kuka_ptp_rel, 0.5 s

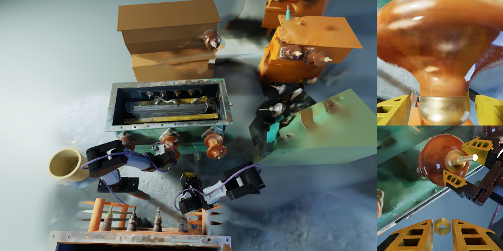R joints 110 102 32 -3 64 -73, 52 -34 801, 80 43 -42, -17 83 53, 14. L joints -67 98 29 1 -13 -83, 146 70 730, 35 -26 -90, 24 -91 35, 57. Camera -145 -42 1767, 45 0 -89, 1 -100 1

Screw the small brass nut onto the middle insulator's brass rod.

R: PTP_REL {A1 -0.17, A2 1.62, A3 1.95, A4 -2.43, A5 -0.15, A6 -0.09}
R: GRIP(0.0)
L: PTP_REL {A1 -1.66, A2 -12.47, A3 -0.75, A4 -12.28, A5 -0.40, A6 -1.51}
L: GRIP(57.5)
